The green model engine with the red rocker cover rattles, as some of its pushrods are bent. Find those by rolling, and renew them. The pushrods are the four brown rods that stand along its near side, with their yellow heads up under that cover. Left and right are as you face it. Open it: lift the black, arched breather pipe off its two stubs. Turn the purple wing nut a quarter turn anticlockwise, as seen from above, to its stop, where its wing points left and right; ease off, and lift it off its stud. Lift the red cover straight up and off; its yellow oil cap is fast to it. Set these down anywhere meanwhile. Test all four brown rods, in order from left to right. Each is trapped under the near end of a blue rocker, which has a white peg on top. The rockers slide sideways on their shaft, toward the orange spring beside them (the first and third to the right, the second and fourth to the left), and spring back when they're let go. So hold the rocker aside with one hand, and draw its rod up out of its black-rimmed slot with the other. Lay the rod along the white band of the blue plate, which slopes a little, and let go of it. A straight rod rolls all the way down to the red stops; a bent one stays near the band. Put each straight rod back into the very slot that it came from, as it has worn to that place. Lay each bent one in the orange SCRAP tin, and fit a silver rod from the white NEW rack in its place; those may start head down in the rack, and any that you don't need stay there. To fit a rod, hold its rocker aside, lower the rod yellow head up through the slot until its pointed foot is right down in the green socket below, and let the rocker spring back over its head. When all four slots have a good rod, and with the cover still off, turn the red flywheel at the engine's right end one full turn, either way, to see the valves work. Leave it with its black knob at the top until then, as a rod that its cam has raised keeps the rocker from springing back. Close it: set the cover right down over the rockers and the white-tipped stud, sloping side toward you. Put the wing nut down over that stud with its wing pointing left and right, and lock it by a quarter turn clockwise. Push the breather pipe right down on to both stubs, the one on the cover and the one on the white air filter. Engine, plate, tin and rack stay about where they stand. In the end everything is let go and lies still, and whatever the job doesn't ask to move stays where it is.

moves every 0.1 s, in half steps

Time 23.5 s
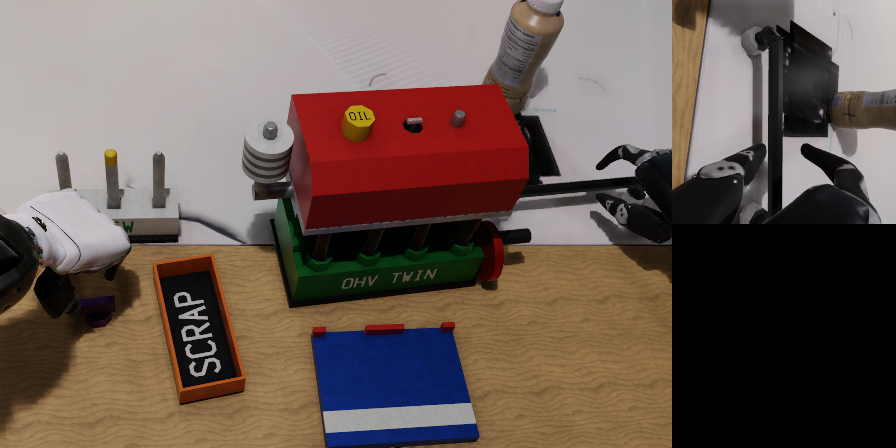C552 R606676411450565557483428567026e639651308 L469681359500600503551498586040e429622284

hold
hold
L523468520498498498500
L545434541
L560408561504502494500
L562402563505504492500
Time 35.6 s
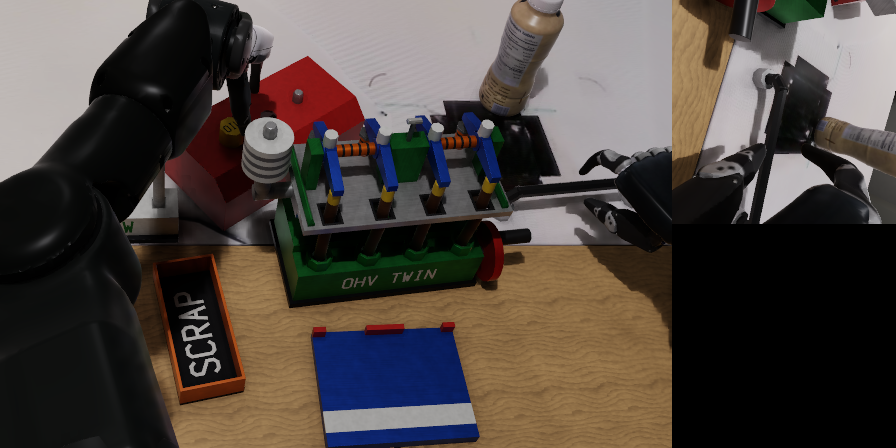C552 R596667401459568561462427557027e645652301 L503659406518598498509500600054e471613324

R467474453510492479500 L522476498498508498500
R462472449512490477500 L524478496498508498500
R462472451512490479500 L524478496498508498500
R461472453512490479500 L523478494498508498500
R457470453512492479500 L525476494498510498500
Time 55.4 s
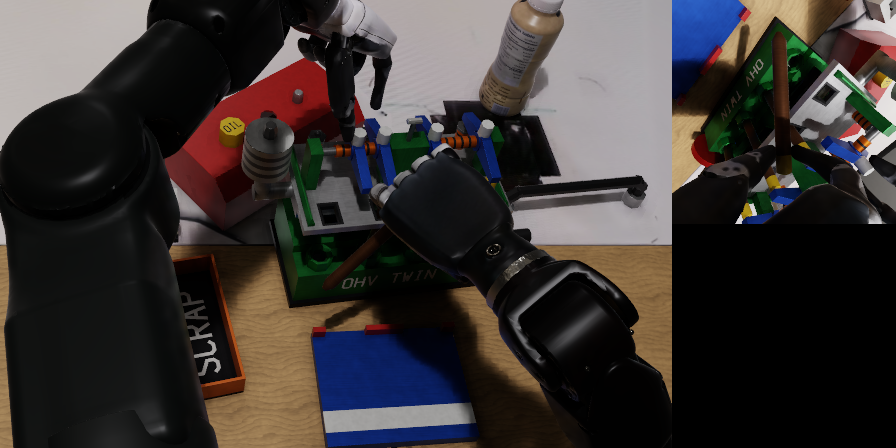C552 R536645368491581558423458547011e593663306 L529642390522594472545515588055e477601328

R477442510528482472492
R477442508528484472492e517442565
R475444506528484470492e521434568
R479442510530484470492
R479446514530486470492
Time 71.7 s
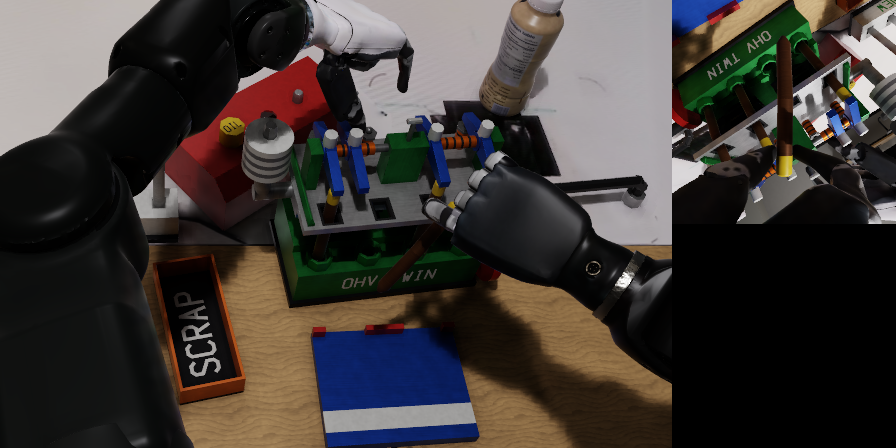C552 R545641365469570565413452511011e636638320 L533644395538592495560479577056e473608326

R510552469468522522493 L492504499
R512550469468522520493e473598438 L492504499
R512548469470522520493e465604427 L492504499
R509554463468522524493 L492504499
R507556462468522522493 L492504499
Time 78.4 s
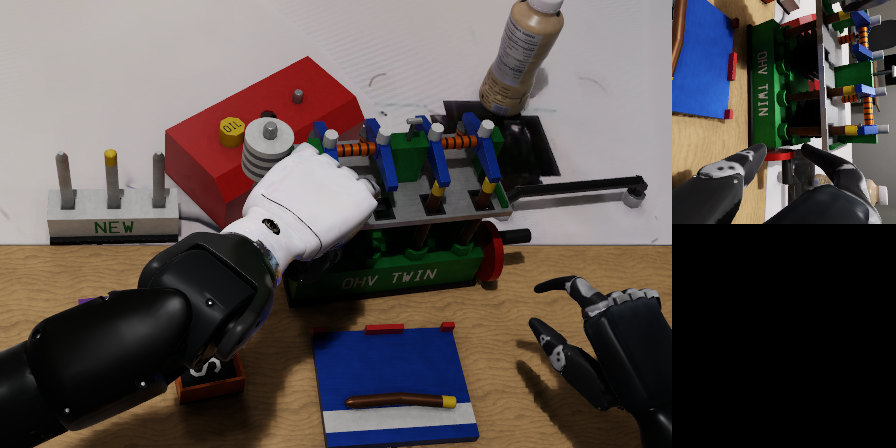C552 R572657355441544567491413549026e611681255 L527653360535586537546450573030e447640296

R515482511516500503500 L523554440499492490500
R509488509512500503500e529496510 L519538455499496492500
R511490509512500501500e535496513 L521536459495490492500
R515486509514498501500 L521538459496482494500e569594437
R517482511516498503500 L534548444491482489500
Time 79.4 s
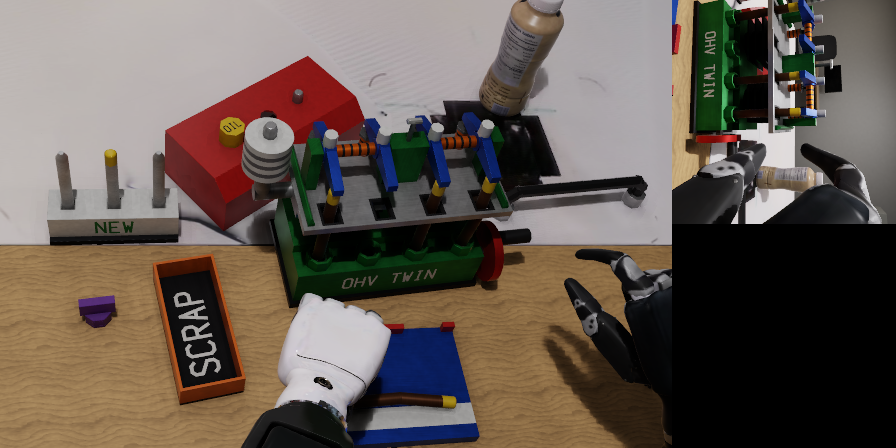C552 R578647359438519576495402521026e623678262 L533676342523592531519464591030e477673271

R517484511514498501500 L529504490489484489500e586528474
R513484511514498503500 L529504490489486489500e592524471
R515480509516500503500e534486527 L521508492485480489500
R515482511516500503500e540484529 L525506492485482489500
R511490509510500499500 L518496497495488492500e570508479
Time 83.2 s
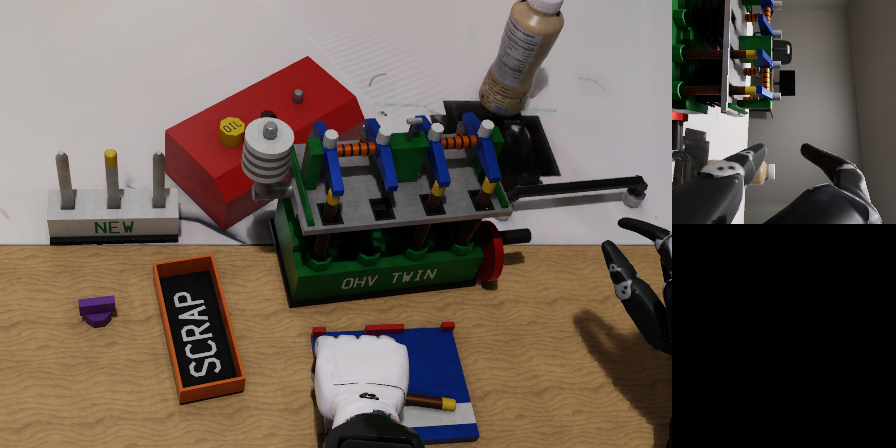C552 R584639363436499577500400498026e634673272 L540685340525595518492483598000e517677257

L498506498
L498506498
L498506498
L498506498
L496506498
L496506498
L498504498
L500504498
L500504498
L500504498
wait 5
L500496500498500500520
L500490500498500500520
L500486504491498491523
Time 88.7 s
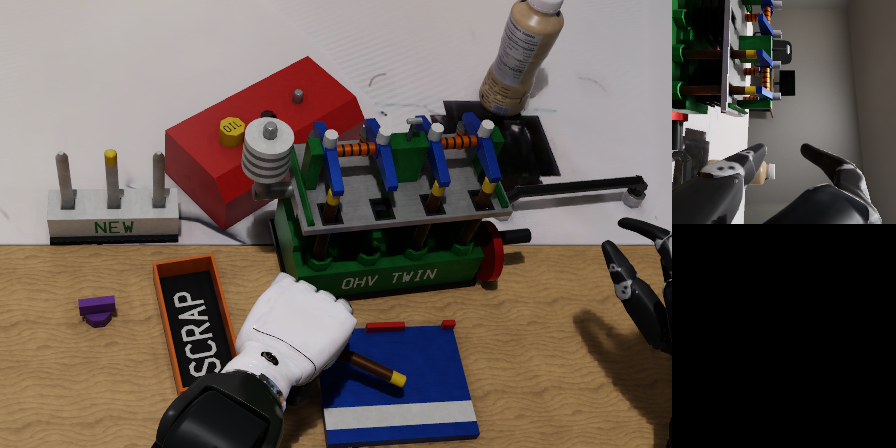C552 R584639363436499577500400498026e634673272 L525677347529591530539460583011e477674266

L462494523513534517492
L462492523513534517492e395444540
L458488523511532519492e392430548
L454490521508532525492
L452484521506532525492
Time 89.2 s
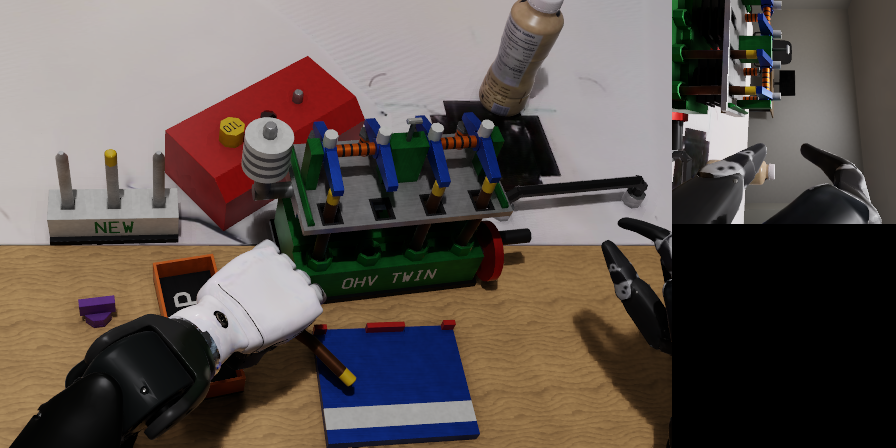C552 R584639363436499577500400498026e634673272 L516676350523592531567462564011e454660275

L452480519502530522492e422412550
L447474516500528526492e412386556
L433472513498528532492
L431470515494524532492
L429470517489522533492
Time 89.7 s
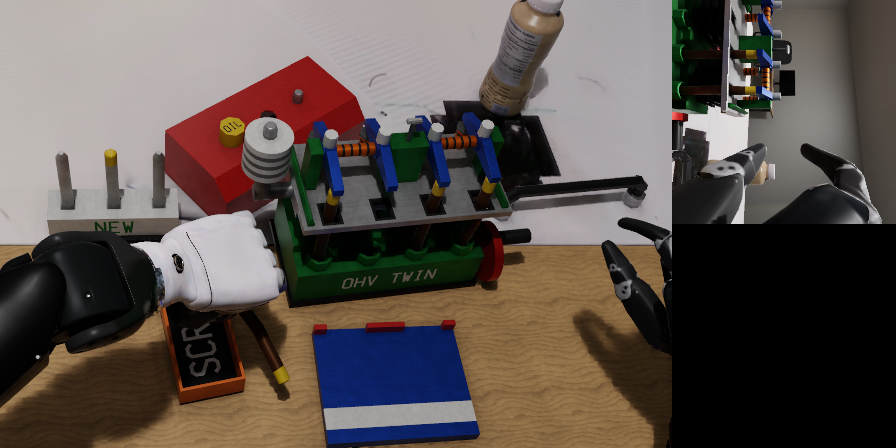C552 R584639363436499577500400498026e634673272 L503672351510597521587481546011e437633287

L436482527488522531493e470306578
L437490539488520531493
L448500548484522529493
L454504555480526527493e626288642
L465528545486520523493e619354619
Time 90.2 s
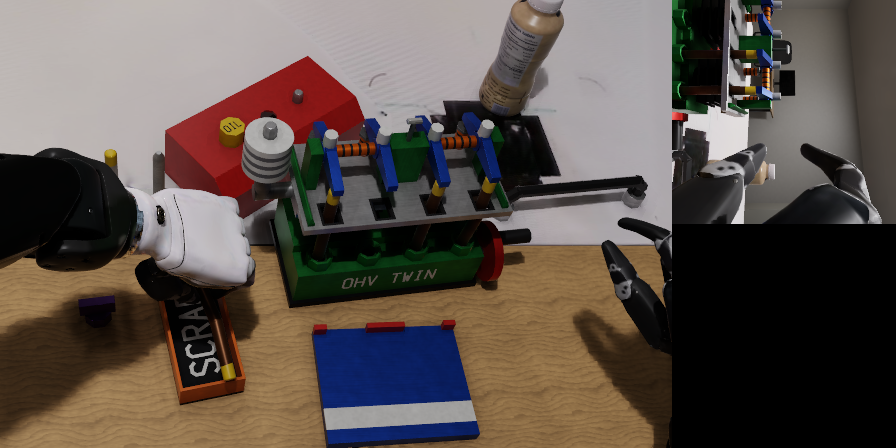C552 R584639363436499577500400498026e634673272 L495675354499600507595498532011e439600305

L463544541495514520493
L463536537501508518493
L479532518501502512493e557470542
L502530498e546480533
L500524500500504506493
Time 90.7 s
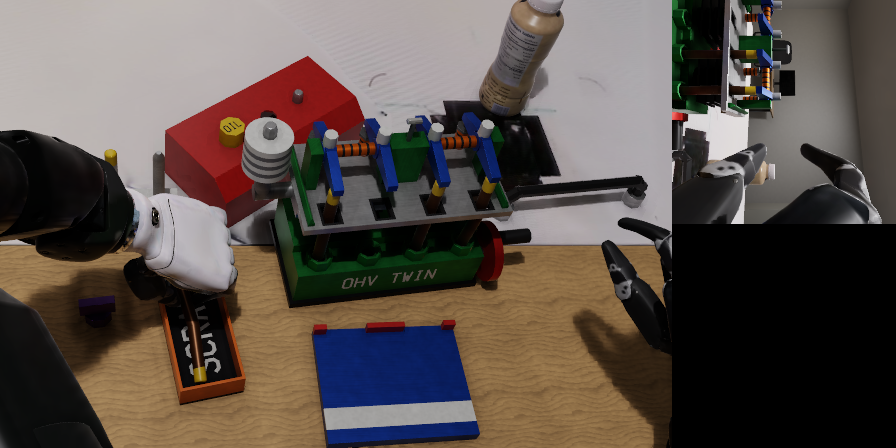C552 R584639363436499577500400498026e634673272 L490684358492599505596506528011e452592316

L502516504
L500510502500498500514
L500508500500498500514
L500506498500500502507
L500504498
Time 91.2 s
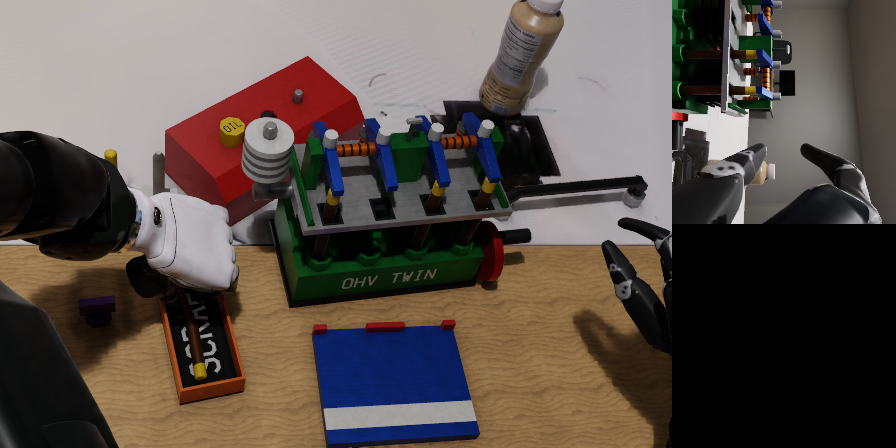C552 R584639363436499577500400498026e634673272 L490684360491599507596506528015e453592317

L500504498
L500504498
L500494500
L500482502
L500464500
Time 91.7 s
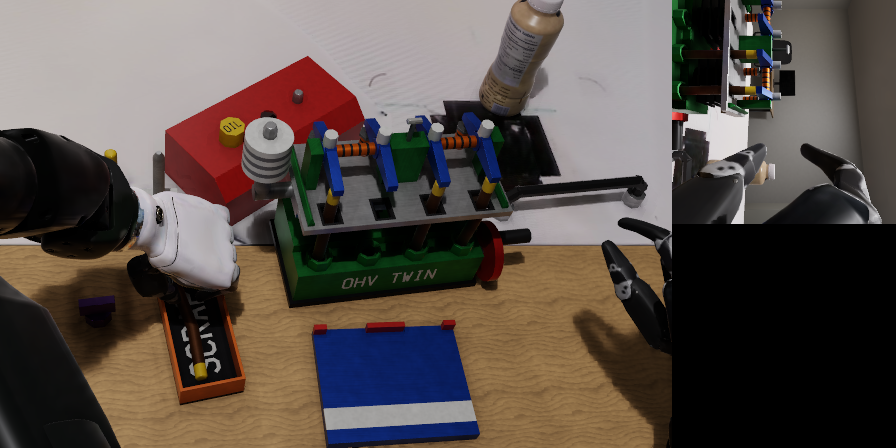C552 R584639363436499577500400498026e634673272 L490683360491599507596507528015e453591317

L500452500e502454496
L498464502e504464498
L500482502
L502494498
L500500496
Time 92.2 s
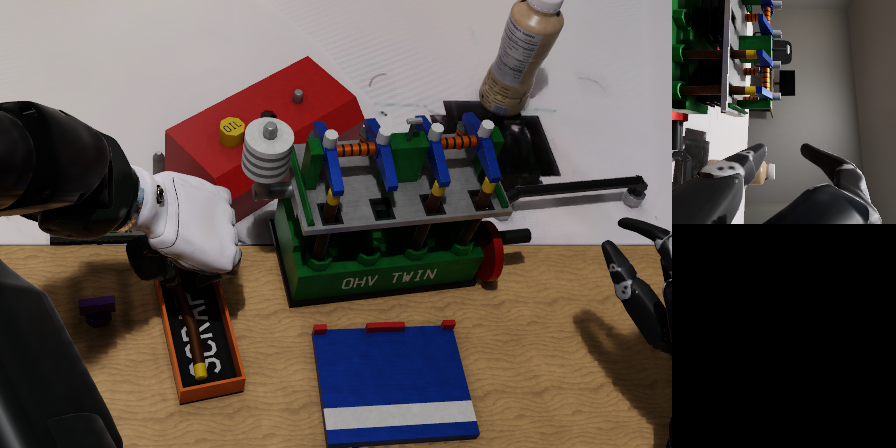C552 R584639363436499577500400498026e634673272 L490678360490599507596508528015e454586317

hold
hold
hold
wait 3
L493482514502484496511
L486466529504470494511
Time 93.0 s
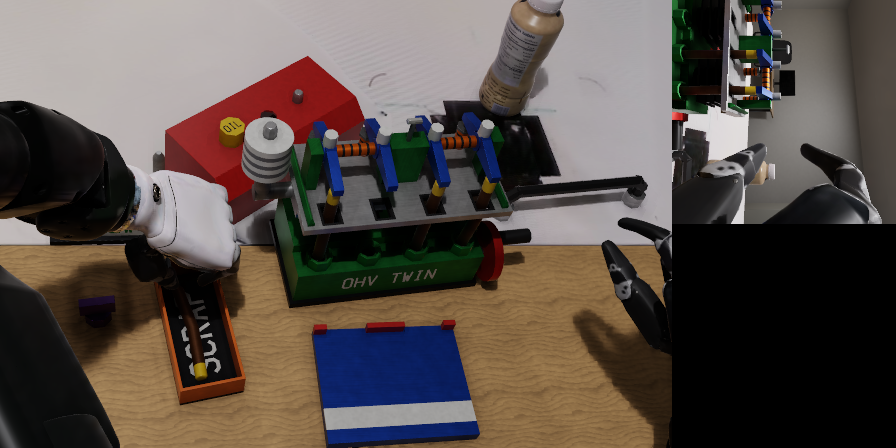C552 R584639363436499577500400498026e634673272 L490677360492600505595506532019e453586316

L477456540506464496507
L478450547506464496500
L484446551504464494500
L486444555504464494500
L489444561504464496500
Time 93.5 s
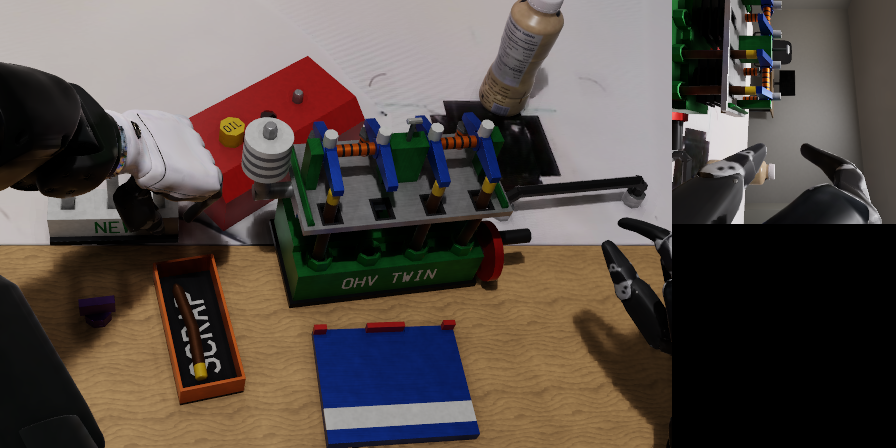C552 R584639363436499577500400498026e634673272 L486665371496600504577501564023e451580314

L493446562502464496500
L494458558502468496500
L494470548502474498500
L493480538502478498500
L496488524502488500500
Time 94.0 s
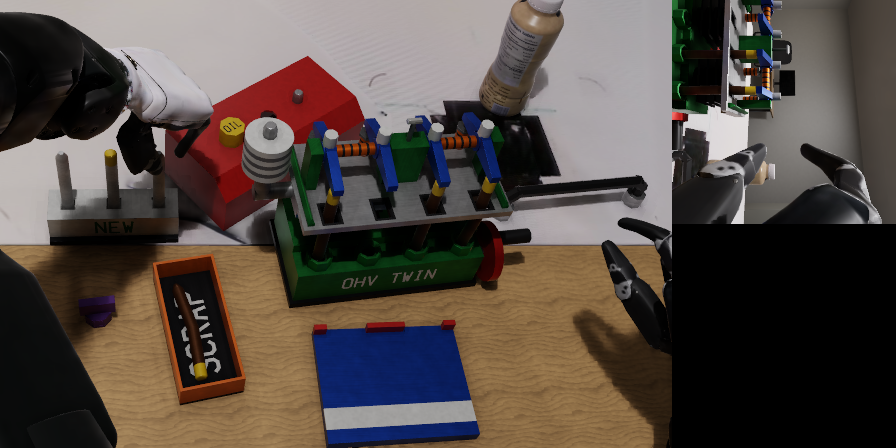C552 R584639363436499577500400498026e634673272 L484658383499600503559498581023e453579315

L493500519500490500500
L491506517500488500500e498518504
L491508515500488500500e496520502
L491510511498490500500
L489510513500488500500
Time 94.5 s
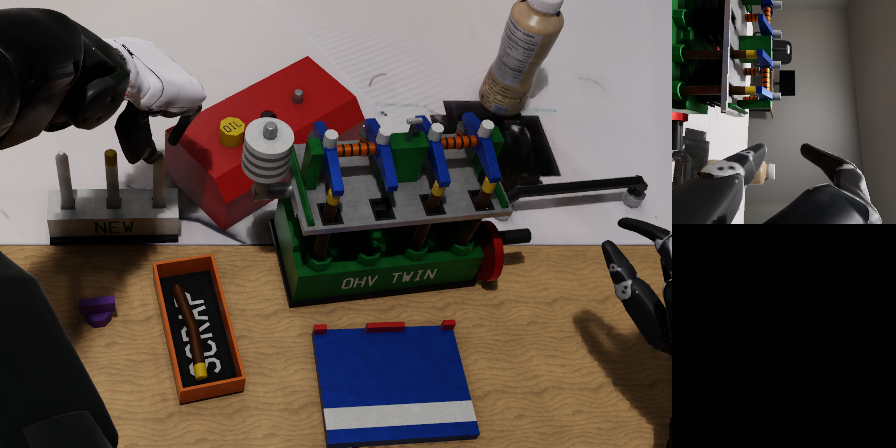C552 R584639363436499577500400498026e634673272 L482658386499600503552498586023e453581315

L489508513500488500500
L493508512498490500500
L495506510500494500500
L498504506
hold
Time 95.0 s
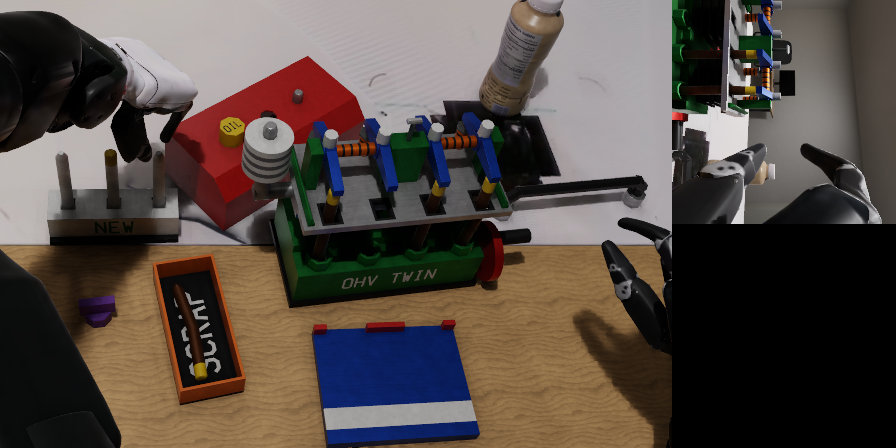C552 R584639363436499577500400498026e634673272 L481660388500600502547498588023e453583316

hold
L502498504
L502498504
hold
hold
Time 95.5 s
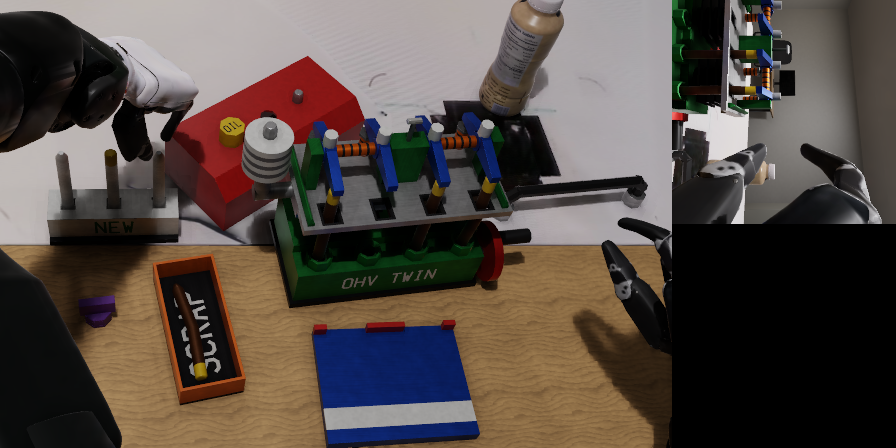C552 R584639363436499577500400498026e634673272 L481659388500600502547498588023e454583316

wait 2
L500514500
L500524502
L500528500
L500526498
L500518498
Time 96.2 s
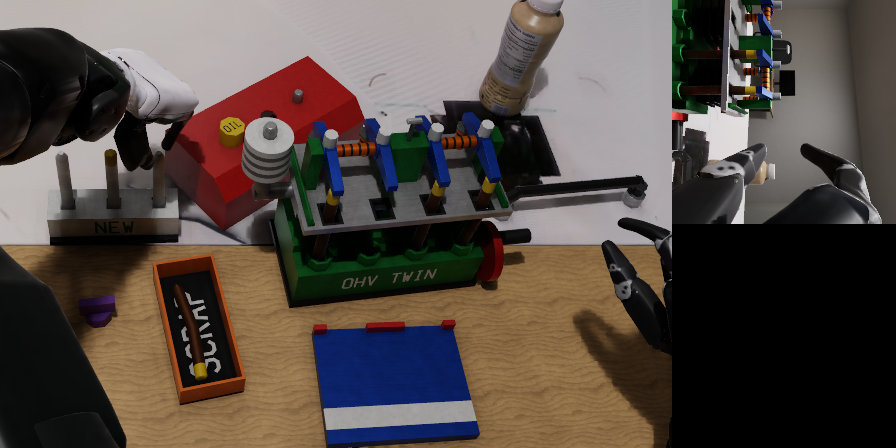C552 R584639363436499577500400498026e634673272 L481664389500600503547498588023e454586317

L498516498
L498514500
L498516500
L500514498
L500514498
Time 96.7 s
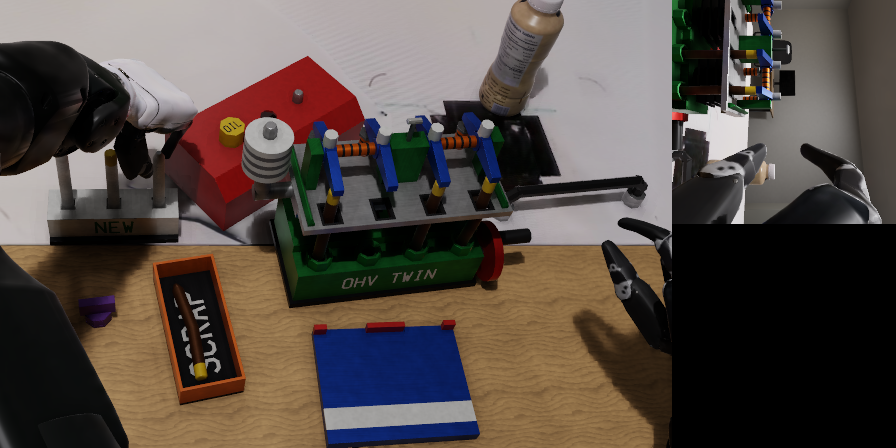C552 R584639363436499577500400498026e634673272 L481667389500600503546498589023e455588318

L500508498500500500474
L500504498500500500474
L500502498500502500493
L500502500500502502493
L500502498498500502493
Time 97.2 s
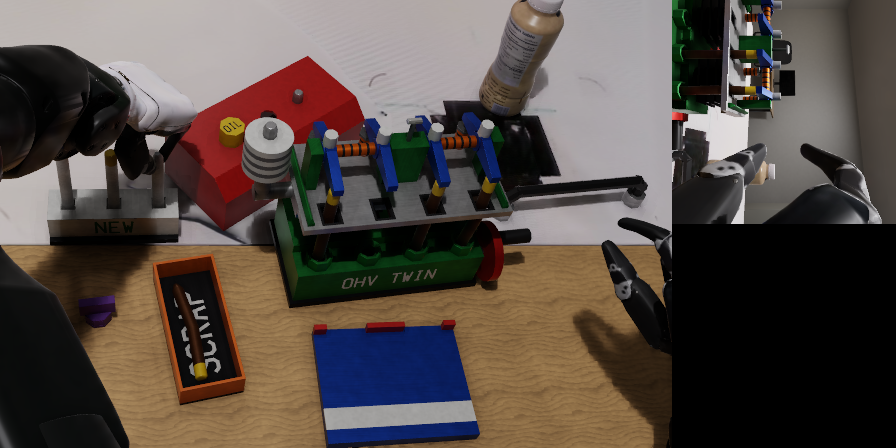C552 R584639363436499577500400498026e634673272 L481667389500600503547498588010e455588318

hold
hold
hold
hold
L500490500
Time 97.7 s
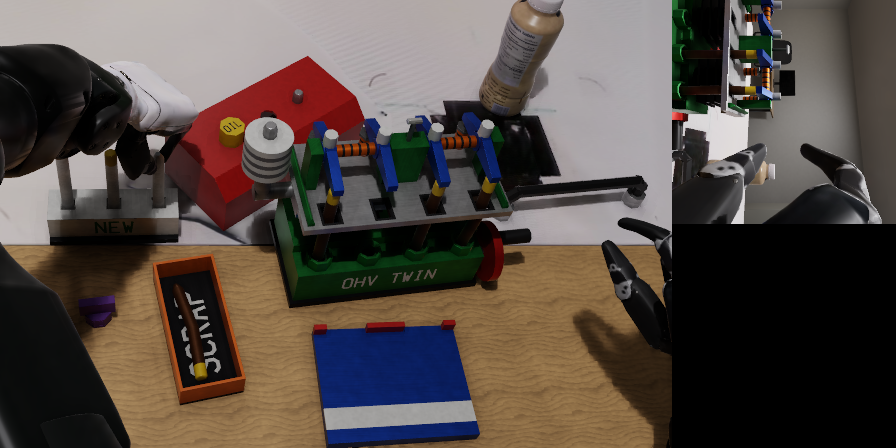C552 R584639363436499577500400498026e634673272 L481667389499600502547498588010e455588318

L500478500
L500470500
L500464502
L498462504
L500460504
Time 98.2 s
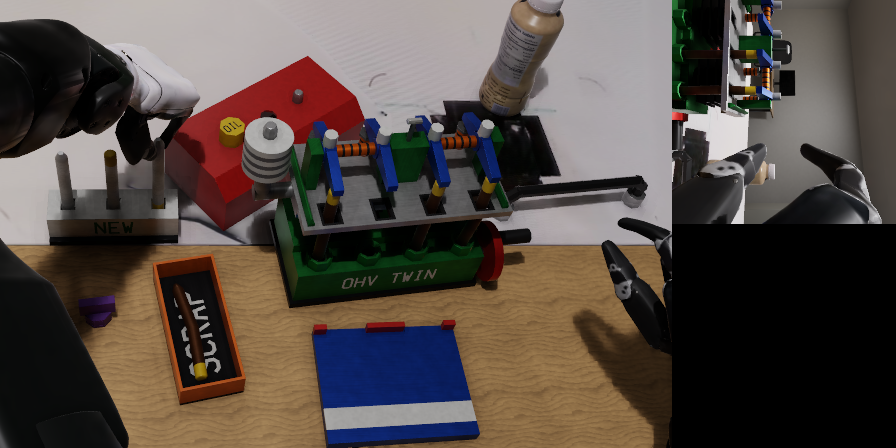C552 R584639363436499577500400498026e634673272 L481661389498600502546499589010e454584317

L500452504
L500446502
L505454488505504482493e464488471
L512464471508508469493e443504458
L509472459511506463493
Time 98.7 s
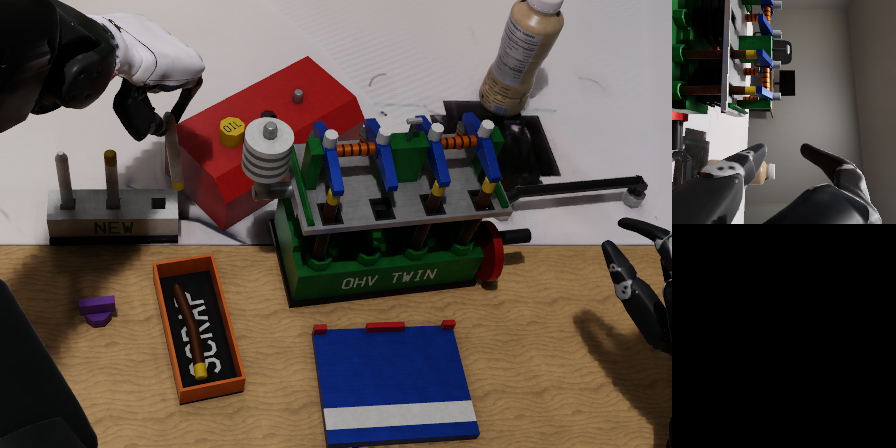C552 R584639363436499577500400498026e634673272 L484651386512599505549489587010e448581312

L508478452509506463493
L516474447509508463493
L518474445511508463493
L522474442511506463493
L525478440511504463493
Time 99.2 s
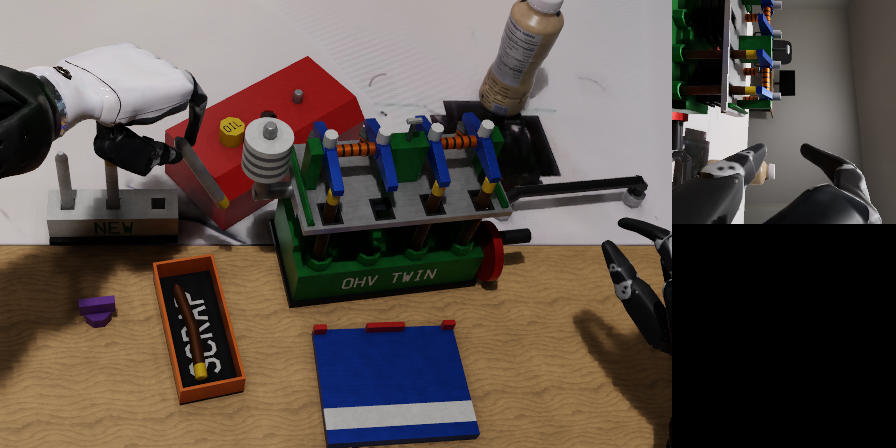C552 R584639363436499577500400498026e634673272 L490643373544589513547465581010e436584301

L533478440513504463493e456534449
L537480441515504465493e459540453
L540482443517502465493
L542486443514500467493
L527494462508500479493
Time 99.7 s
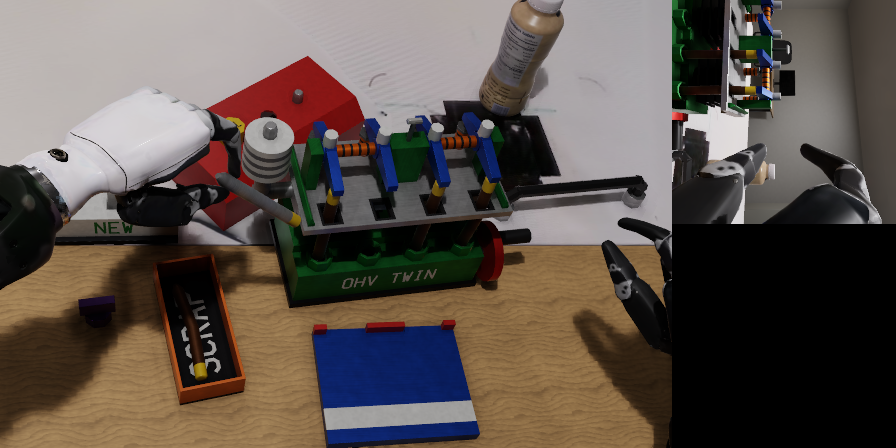C552 R584639363436499577500400498026e634673272 L501638360568571521537443574010e429591292

L533498466510498479493
L547490465518496473493
L539498467509500481493
L544504469510500479493
L554498470518494473493
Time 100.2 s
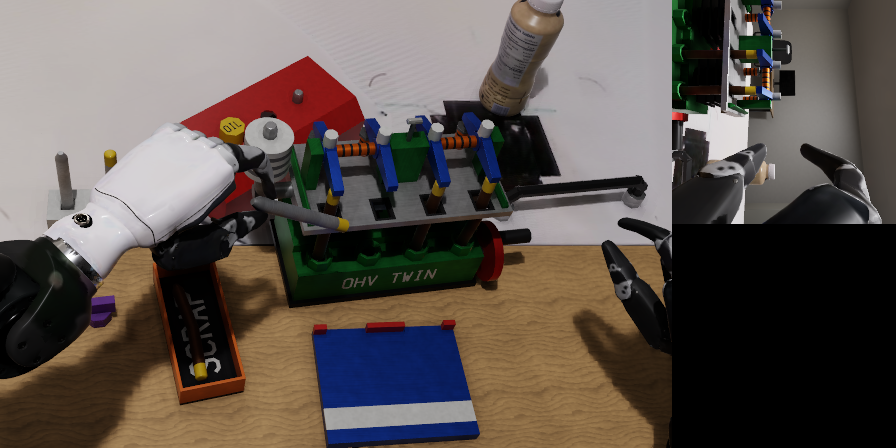C552 R584639363436499577500400498026e634673272 L509635354578553533522428566010e429599291

L544504471509498481493
L548508470507498481493e508570501
L554496472518492473493e516598499
L544502473510496477493
L546508473508496479493
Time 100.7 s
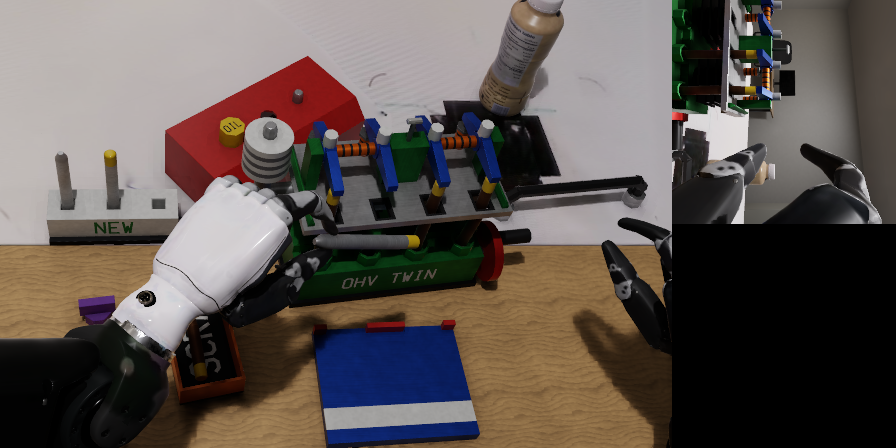C552 R584639363436499577500400498026e634673272 L521635348584535541506419558010e433617293

L554496474516490475493
L552498474510496479493e533596490
L552500474507496481493e538606479
L542496479510488477493
L548498473508490477493
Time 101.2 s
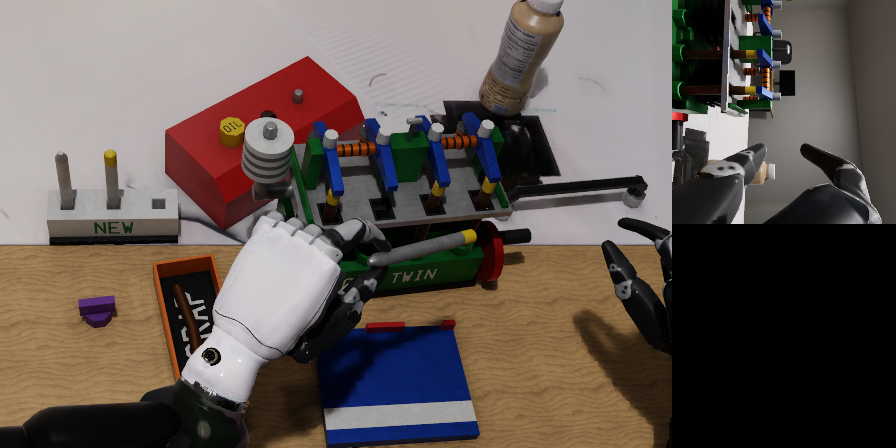C552 R584639363436499577500400498026e634673272 L531633344585518549490413549010e440635292

L531498482505496486493
L517502489499492486493
L519496491505492488493e541574455
L521498490503492486493
L517502491501494488493
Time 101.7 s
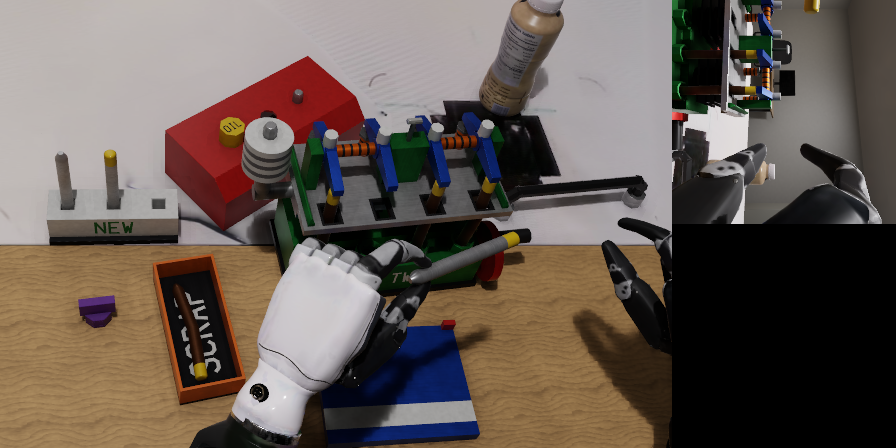C552 R584639363436499577500400498026e634673272 L539631340584505554478412543010e452656282

L512500495501496492493
L512498497502496494493
L512498495504494494493e536540469
L512500495502494494493e539542465
L508502495499496492493
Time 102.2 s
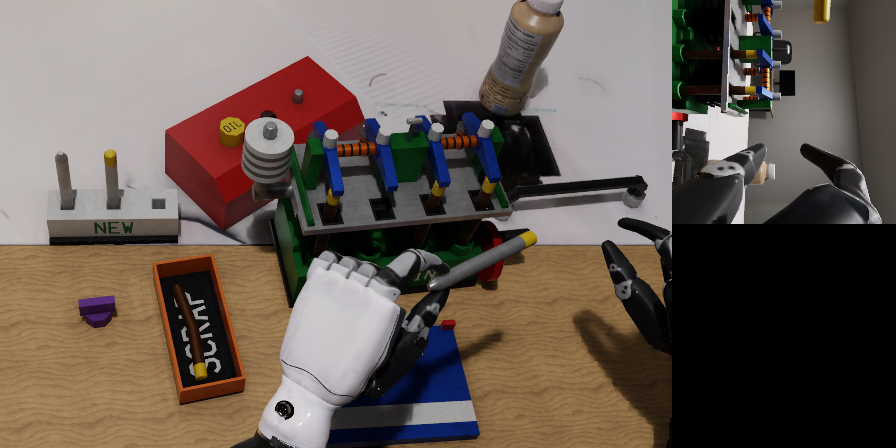C552 R584639363436499577500400498026e634673272 L543631339582500557472413540010e459663278

L504500498
Le509510489
Le505506490
hold
hold
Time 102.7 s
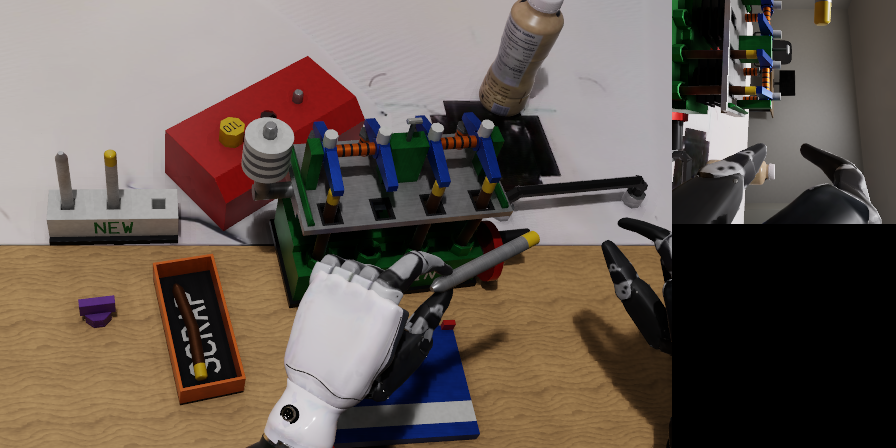C552 R584639363436499577500400498026e634673272 L543631339582499557471413540010e461665276

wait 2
R477492480
R455484463
R453486460
R455486461500500502500
R457486463
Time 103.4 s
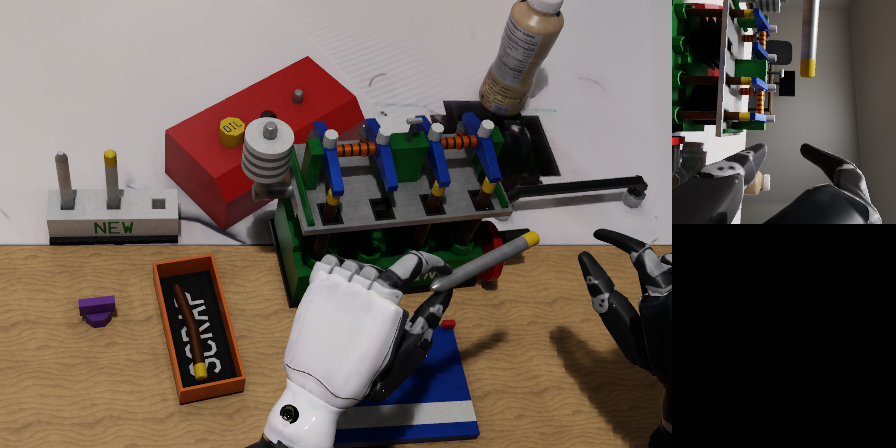C552 R575635356436499577498400497026e629675269 L543631339582499557471413540010e461665276

R457484463
R476492478500500502500
R479494484
R477496488
R475494488500502500500
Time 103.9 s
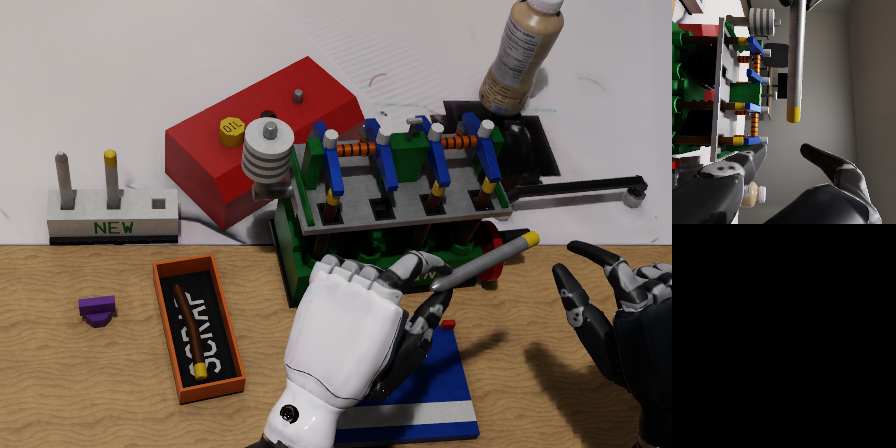C552 R568633351436499577498400497026e624677266 L543631339582499557471413540010e461665276

R479494490
R483496491
R486496493
R486498493
R486496493
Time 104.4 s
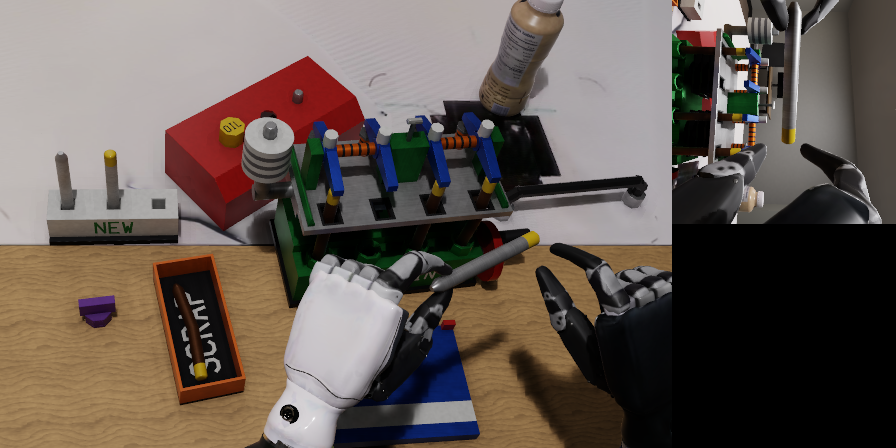C552 R564632350437499578497400497026e621678265 L543631339582499557471413540010e461665276

R486496493
R494498496
hold
hold
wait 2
R493498508
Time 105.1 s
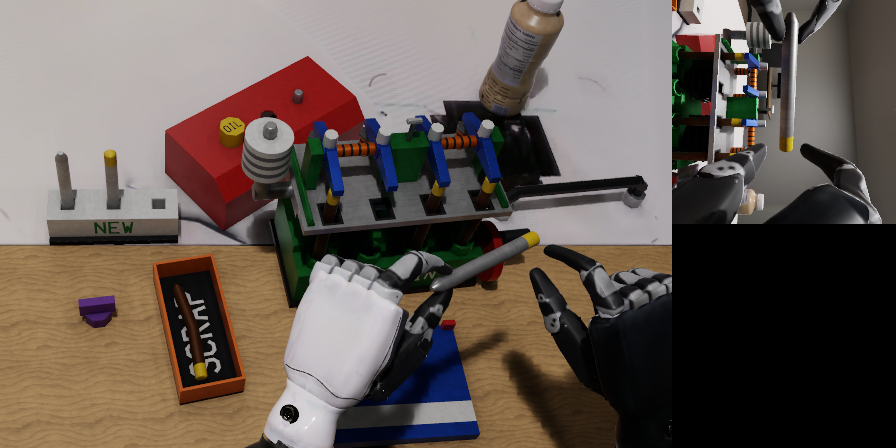C552 R563632349437499578498400497026e619679265 L543631339582499557471413540010e461665276

R489496513
R487494513
R489496513
R489498513
R489500515
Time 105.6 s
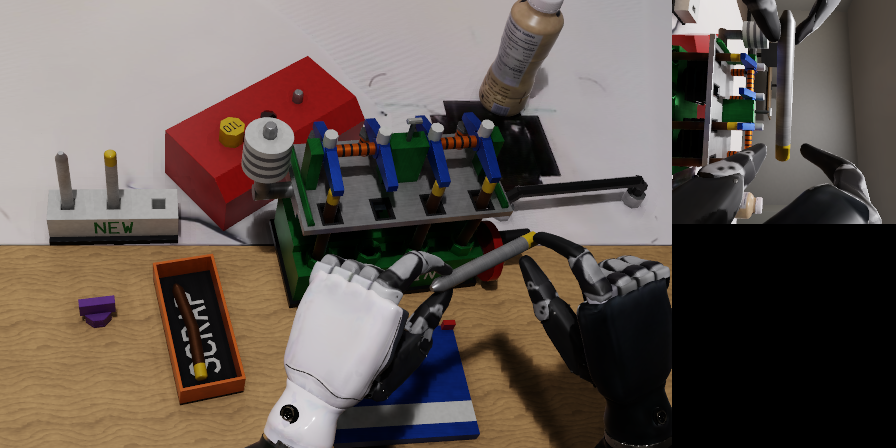C552 R560631352437499578498400497026e617679268 L543631339582499557471413540010e461665276

R491498511
R493498510
R493498510
R496498506500500500475
R498498504500500500475
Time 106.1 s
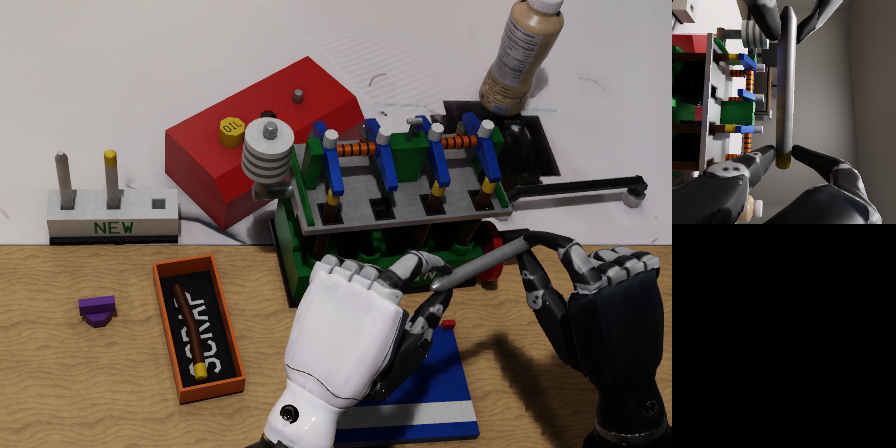C552 R559631353437499578498400497011e616679270 L543631339582499557471413540010e461665276

R498500502500500500492
R498500502500500500492
R498498502500500500492
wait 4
L500500500500500500522
L500500500500500500522
L500500500500500500513
L500500500500500500505
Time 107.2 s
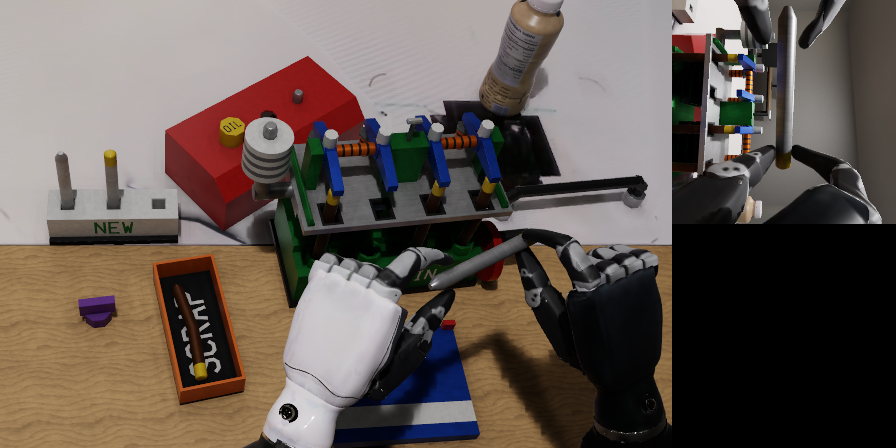C552 R559631354437499578498400497011e616679270 L543631339582499558471413540023e461665275

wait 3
L490500493
L483498489
L467500480
L458500473e481510434
R500500502511498487492 L462502499493504512534e475500456
